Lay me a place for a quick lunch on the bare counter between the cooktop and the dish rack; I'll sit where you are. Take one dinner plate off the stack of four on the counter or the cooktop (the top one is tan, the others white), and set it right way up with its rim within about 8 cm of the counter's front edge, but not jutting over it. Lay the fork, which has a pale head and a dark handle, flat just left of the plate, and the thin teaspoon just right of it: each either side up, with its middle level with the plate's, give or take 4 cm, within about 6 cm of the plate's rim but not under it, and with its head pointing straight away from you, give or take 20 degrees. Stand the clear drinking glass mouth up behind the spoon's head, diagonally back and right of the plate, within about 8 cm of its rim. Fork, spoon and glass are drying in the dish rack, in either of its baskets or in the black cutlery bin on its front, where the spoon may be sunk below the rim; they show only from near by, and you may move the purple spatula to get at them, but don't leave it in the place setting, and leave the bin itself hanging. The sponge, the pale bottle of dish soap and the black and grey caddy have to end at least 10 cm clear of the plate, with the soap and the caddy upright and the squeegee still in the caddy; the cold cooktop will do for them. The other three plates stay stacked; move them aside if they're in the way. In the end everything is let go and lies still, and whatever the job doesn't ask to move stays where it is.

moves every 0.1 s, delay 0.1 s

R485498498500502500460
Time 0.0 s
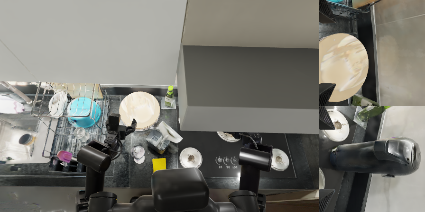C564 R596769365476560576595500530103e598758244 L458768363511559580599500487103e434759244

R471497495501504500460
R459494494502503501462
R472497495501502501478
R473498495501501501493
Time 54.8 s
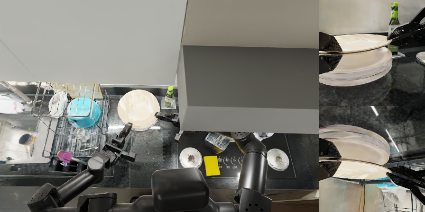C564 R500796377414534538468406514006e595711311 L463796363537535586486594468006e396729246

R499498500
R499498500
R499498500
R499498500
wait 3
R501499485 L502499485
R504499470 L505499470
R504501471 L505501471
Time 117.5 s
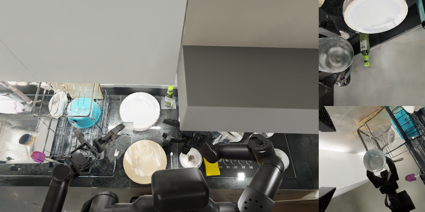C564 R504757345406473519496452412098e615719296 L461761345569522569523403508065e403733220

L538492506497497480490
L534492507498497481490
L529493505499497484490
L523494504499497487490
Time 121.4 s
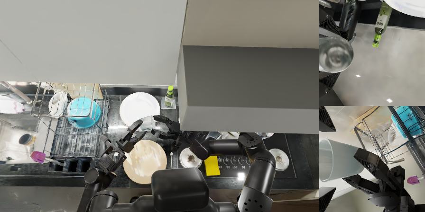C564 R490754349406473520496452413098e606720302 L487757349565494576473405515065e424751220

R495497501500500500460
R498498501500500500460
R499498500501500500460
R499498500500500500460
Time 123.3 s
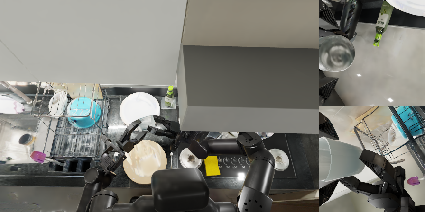C564 R488753349406473520495452413073e606719302 L487756349566493575473405515088e423751220

hold
hold
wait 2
R508498501 L490501489
R517496502 L480502478
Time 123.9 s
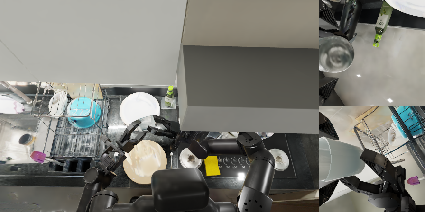C564 R489753349406473520496452413073e606719302 L486756349566493575473405515088e423750219

R519497504 L478503476
R518511501500501494490 L479504475
R519523498500501489490 L477503473
R519525500499502488490 L478504476
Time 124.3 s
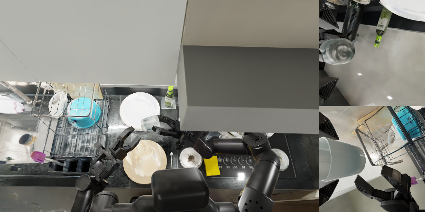C564 R495754349404478520493453412073e611716301 L478757339566493575472405515088e419744212

R517527500500502487490 L488503487
R516531498500502484490 L497501496
R513524499499502488490
R511519499500502488490
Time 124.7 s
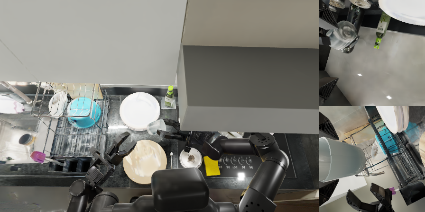C564 R502766348403497522482455413073e616711300 L474758334566494575473405516088e417741207

R511524498500502483490 L500498500
R513523499500502481490 L500498500
R512518500501502481490e511477498
R510515500500502481490e509477499
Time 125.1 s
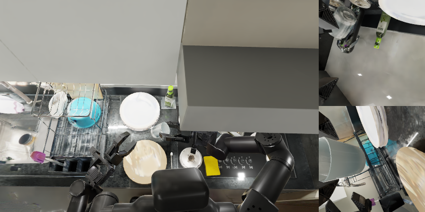C564 R506776347405521525469461413073e619703300 L474758334566494575473405515088e417741207

R509512501500503482490
R507510501501502482490
R508512500501502481490
R507511500501502481490
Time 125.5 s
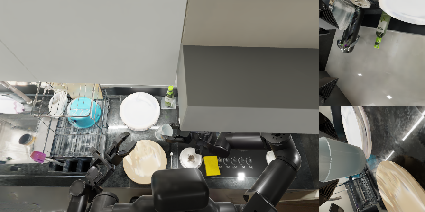C564 R510783347416546528456472415073e620694301 L474758334566493575473405515088e417741207

R506511499500502481490
R506512499500502481490
R506512499501501481490
R507516499501501481490
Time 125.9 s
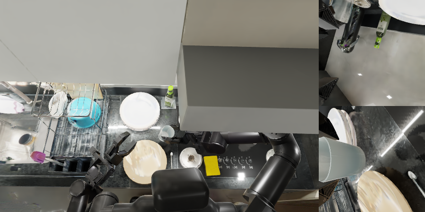C564 R513789347433568531447486416073e614685305 L474758334566493575473405515088e417741207

R507519499501501482490
R504521500500501487490
R503522502500501491490
R503515501500501495490
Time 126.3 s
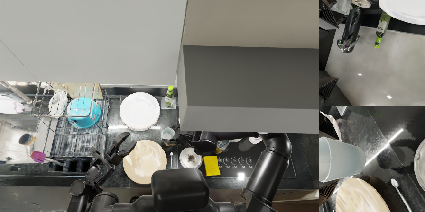C564 R515797346450580532444498417073e605682310 L474758334566493575473405515088e417741207

R502514499e499513501
R503516501e501515500
R503518500
R502511500
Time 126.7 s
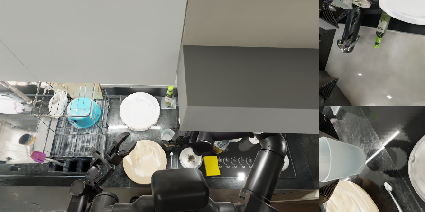C564 R515802346452582532444500417073e603685312 L474758334566493575473405515088e417741207

R502509499
R502510500
R503511500
R503511500
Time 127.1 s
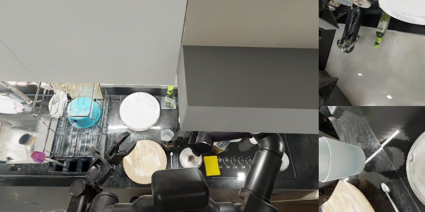C564 R515805346452581532444500417073e602688312 L474758334566493575473405515088e417741207

R502510500
R502510499
R503508499
R503505499
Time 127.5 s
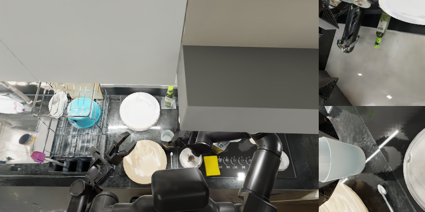C564 R515808346452581532444500417073e601690312 L474758334566493575473405515088e417741207

R502503500
R502502500
R502502500
R502502500
R502501500
hold
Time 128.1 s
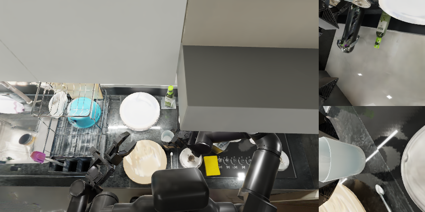C564 R516809346452582532444499417073e601690312 L474758334566493575473405515088e417741207

R501500501501500500522
R500500500500500500522
R500500499500500500519
R500501499500500499509
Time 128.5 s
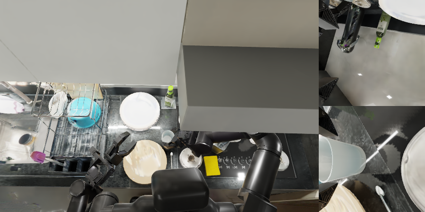C564 R516809346452582533443500418088e601690312 L474758334566493575473405515088e417741207

hold
hold
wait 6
R509485495
R517471489
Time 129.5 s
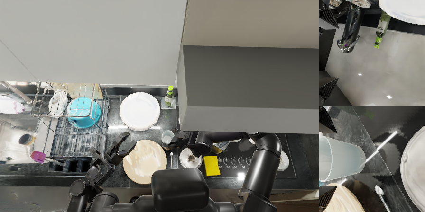C564 R516808345453582532443500418094e602689312 L474758334566493575473405515088e417741207

R521463488
R521463488
R513478494
R505492500
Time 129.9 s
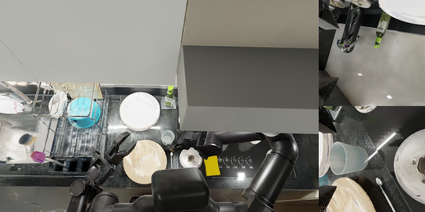C564 R523796341453582533443500418094e611681307 L474758334566493575473405515088e417741207

hold
hold
hold
hold
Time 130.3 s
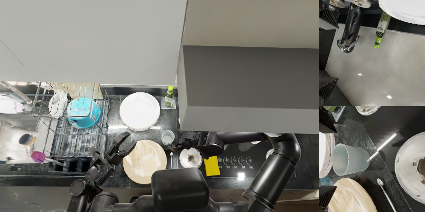C564 R524794341453582533443500418094e612679306 L474758334566493575473405515088e417741207

hold
hold
hold
hold
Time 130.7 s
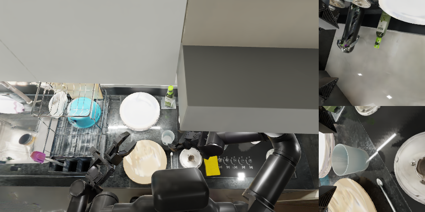C564 R524795341453582533443500418094e612679306 L474758334566493575473405515088e417741207

hold
hold
hold
hold
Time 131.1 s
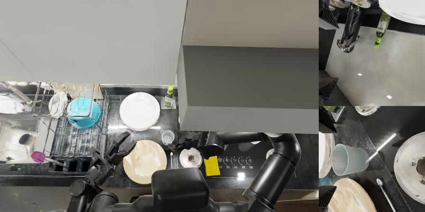C564 R524795341453582533443500418094e612679306 L474758334566493575473405515088e417741207

done
